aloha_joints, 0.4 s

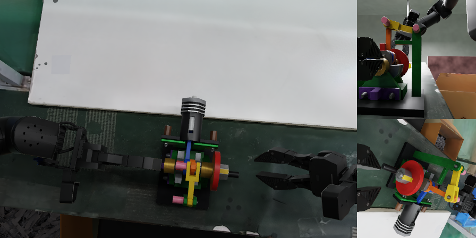R joints -65 -98 100 -128 -17 -19 37, 262 -177 90, 6 74 -67, 91 23 34, 31. L joints -89 61 -140 -106 -51 -21 52, 246 66 77, -2 -100 0, 0 0 -100, 1. Camera 203 9 893, 18 2 -98, 9 -100 0
[-1.556, 1.059, -2.447, -1.858, -0.899, -0.360, 0.909, 0.01, -1.135, -1.718, 1.752, -2.233, -0.301, -0.329, 0.652, 0.29]

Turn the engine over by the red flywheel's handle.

[-1.556, 1.059, -2.447, -1.858, -0.898, -0.359, 0.909, 0.02, -1.071, -1.682, 1.836, -2.095, -0.536, -0.430, 0.681, 0.30]
